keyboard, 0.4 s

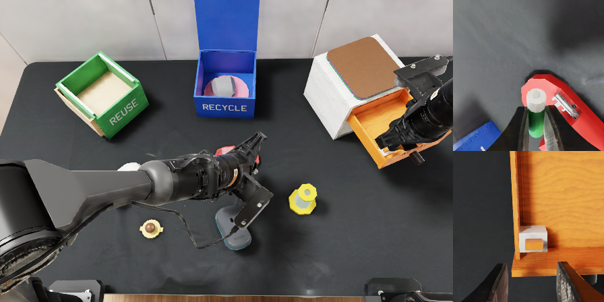R 302 548 289, -5 99 13, 92 0 39, 31. L 25 644 285, 36 82 44, -60 57 -56, 10. Camera 718, -3 90 44, 100 3 0

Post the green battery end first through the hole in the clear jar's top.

L> d4 r3 s15 k9 q5 l12 x7
